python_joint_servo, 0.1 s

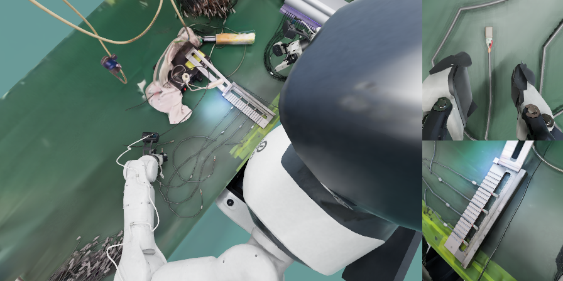R joints -135 -53 147 -114 5 -44 66, 258 -408 224, 59 59 -55, 46 -80 -38, 120. L joints 23 -44 -2 -85 26 -12 -46, 446 200 43, 19 -27 -94, -82 -58 0, 33. Camera 192 121 940, 10 -13 -99, -81 -59 -1
right.servo_j([-2.348, -0.917, 2.570, -1.991, 0.095, -0.760, 1.158])
right.gripper.move(0.120)
left.servo_j([0.410, -0.766, -0.034, -1.485, 0.451, -0.211, -0.804])
left.gripper.move(0.033)

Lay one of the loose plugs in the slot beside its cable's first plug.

left.servo_j([0.418, -0.766, -0.030, -1.474, 0.454, -0.211, -0.797])
left.gripper.move(0.027)
